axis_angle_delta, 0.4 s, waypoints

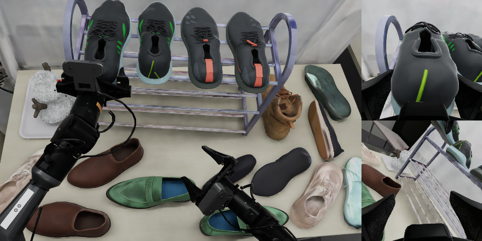R 239 -117 266, 74 65 -15, 58 -51 64, 100. L 432 124 425, 92 -8 -37, -9 -100 0, 95. Camera -3 6 1046, 43 -10 -90, -5 -99 9

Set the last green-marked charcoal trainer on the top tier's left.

right position: 0.0 0.0 0.0; rotation: -0.29 0.96 0.01 0.1
left position: 5.1 -0.5 -1.3; rotation: -0.68 -0.38 -0.63 2.1; gripper: 5.3
